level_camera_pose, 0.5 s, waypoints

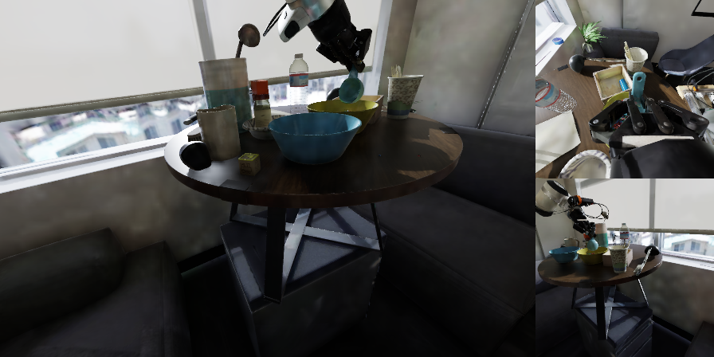R 213 18 576, 63 66 40, 55 -2 -83, 22. Camera 171, -4 47 88, 100 7 0
R553504394563566540555498417022

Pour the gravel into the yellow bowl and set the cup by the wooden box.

R570506393509599506532503405000
